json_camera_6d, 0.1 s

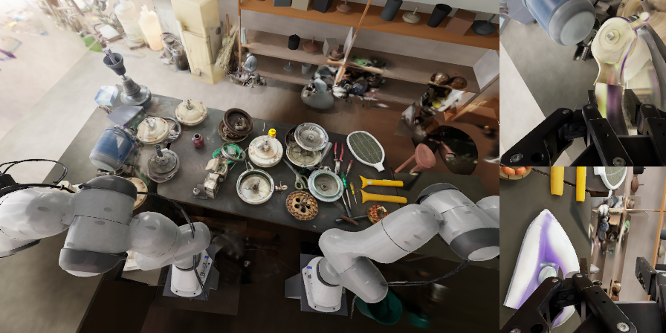R 940 222 1021, -8 -48 87, 1 -88 -48, 53. L -799 106 886, 1 -14 99, 50 86 12, 33. Camera 1180, 2 -50 -87
{"right": {"position": [0.940, 0.222, 1.021], "rotation": [-0.997, 0.028, -0.076, 0.012, -0.877, -0.480], "gripper": 0.053}, "left": {"position": [-0.799, 0.106, 0.886], "rotation": [0.865, -0.494, -0.081, 0.501, 0.858, 0.118], "gripper": 0.033}}

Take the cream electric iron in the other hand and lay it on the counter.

{"right": {"position": [0.971, 0.238, 1.028], "rotation": [-0.998, -0.032, -0.061, 0.058, -0.871, -0.488], "gripper": 0.053}, "left": {"position": [-0.826, 0.123, 0.886], "rotation": [0.844, -0.533, -0.060, 0.536, 0.834, 0.132], "gripper": 0.000}}
